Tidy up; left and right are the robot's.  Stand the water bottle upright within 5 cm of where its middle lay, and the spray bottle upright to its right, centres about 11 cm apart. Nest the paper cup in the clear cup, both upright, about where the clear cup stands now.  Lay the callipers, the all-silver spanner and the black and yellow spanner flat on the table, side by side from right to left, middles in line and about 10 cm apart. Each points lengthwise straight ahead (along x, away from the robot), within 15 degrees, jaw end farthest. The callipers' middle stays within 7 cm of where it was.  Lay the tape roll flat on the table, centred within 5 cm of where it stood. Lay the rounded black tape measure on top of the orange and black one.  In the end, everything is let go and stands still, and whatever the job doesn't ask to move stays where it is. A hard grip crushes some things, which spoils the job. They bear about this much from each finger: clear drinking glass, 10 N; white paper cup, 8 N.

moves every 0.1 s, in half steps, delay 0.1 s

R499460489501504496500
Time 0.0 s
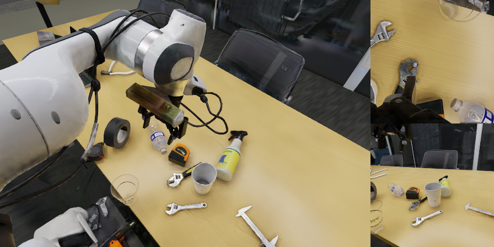C549 R479633352472594483418485555085e433563263

R499420480502506491500
R497384468505510486500
R498362458505514483500
R497356449505516480500
R499360448505516480500
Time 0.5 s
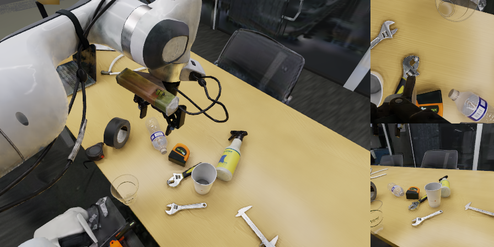C549 R479615349477597488419488558085e430563259

R502366450505516480500
R503370452505518480500
R505372453505518480500
R505370456505520480500
R505370456506520481500
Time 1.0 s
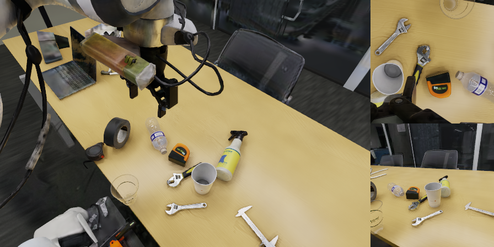C549 R478590342489599496423494564085e425563254

R505368459505518483500
R505368459505518483500
R505368462505518483500
R505368464505518486500
R508368467504516487500
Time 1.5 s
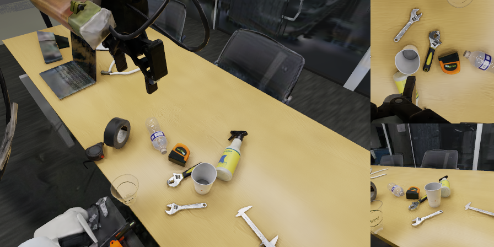C549 R477565334500600503429498570085e425563254

R512408481500512492500
R515448495498510496500
R516482503496506499500
R514498505494506500500
R511502502494506500500
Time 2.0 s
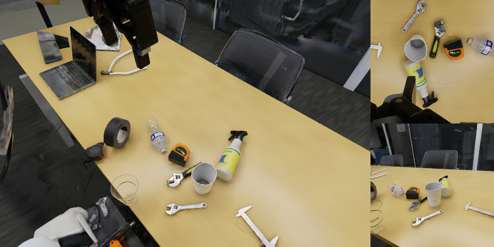C549 R478554332504600506431499573085e429563259

R507500498496506499500
R504500496
R501498496
R498500496
hold
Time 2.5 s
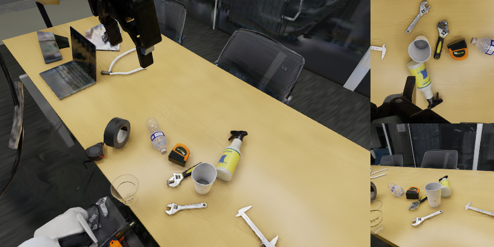C549 R479553332504600504433500574085e430563261

hold
hold
R494526513502502507467
R489552527502504513467
R482574541504508520470
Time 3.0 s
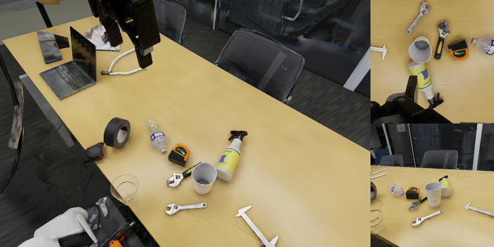C549 R479555332503600502434500575072e430563260

R477588549507508522481
R474592549508510524490
R471592547511512523500
R470592543513514525500
R468590541514514526500
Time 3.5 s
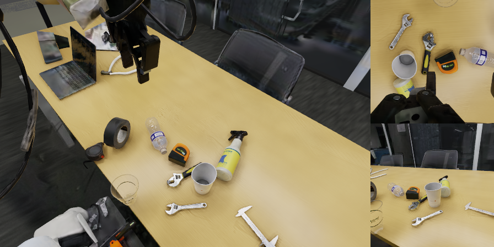C549 R476570342491600503439492579052e428563259

R468590541514514526500
R468590541514516529500
R468588544514516529500
R468588544514516529500
R470586545514516529500
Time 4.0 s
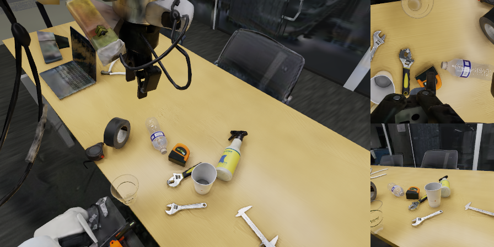C549 R472586350476597507448481583052e426563256

R468584544514518529500
R468584544514518529500
R468582544513520530500
R468580544513520530500
R470578545514520532500
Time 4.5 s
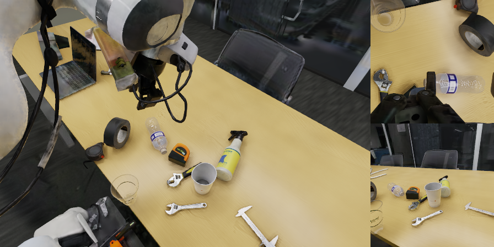C549 R468603359461591513459470586052e426563256

R471578547514520532500
R474578549514520532500
R476578551513520530500
R474578552513522530500
R474576552512522532500
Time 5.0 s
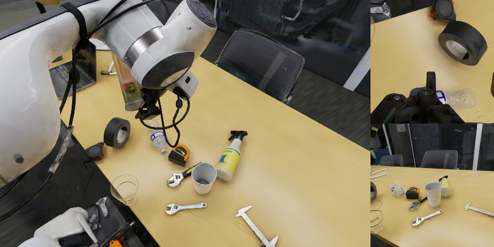C549 R464618367447582521473461588052e428563257

R474576552512520532500
R476574554511520529500
R477574555511518529500
R476576556513518528500
R476576556513516528500
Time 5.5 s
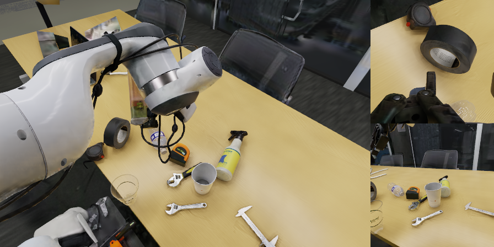C549 R460633375435571529491455589052e432563262

R477578555513516528500
R477576555514516526500
R479578556513518525500
R479578556513518525500
R480578555511516523500
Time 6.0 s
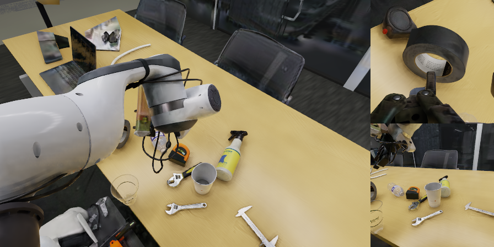C549 R456648384427557538507452587052e439564269

R482578556511516523500
R485578556510516522500
R485578556510516522500
R491556543508514515500
R491552540508514512500
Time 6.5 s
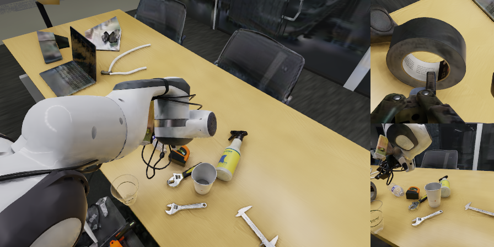C549 R452663392422545544520451585052e446566279

R493544537508512510500
R493540537508512510500
R496532531506510505500
R494526530504510504500
R493518532504508501500
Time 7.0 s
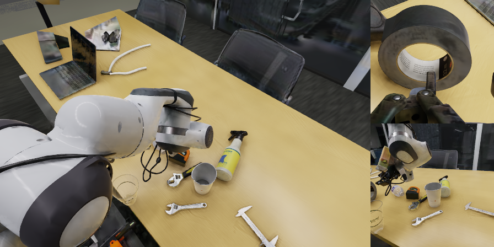C549 R450670396421539547526452583052e451569285

R490514532506508500500
R490512529506508500500
R492512527506508500500
R493512526504508501500
R494512524503508500500
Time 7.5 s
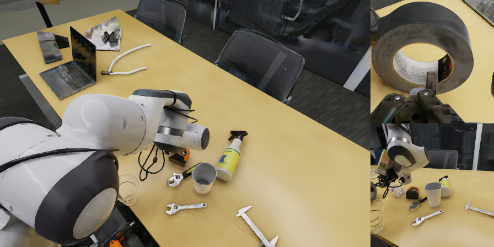C549 R447673399421537548528451583052e452570287

R497512524504508498500
R500508521504508498500
R502504518504506498500
R505502515504506498500
R506502514504506498500
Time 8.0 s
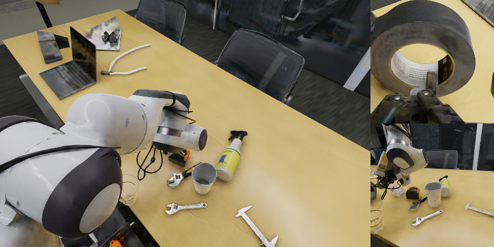C549 R446674400421536549529452583052e452571289

R506502514504506498500
R505502512503506497500
R505502510503506497500
R503502506
hold
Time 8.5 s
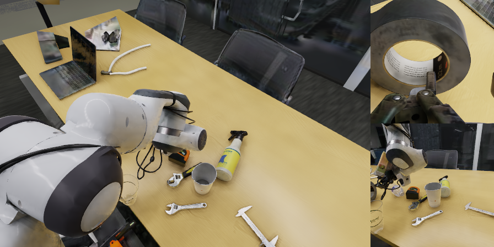C549 R446674402422536551530450581052e452571289

hold
hold
R498500496
R498500496
R497500497
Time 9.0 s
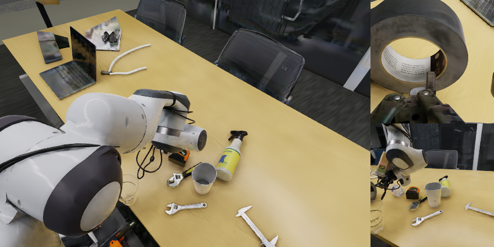C549 R446674402422536552530450581052e452571289

R497498497
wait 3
R479506511
R460516526
R462516525
R455522529
R459524530
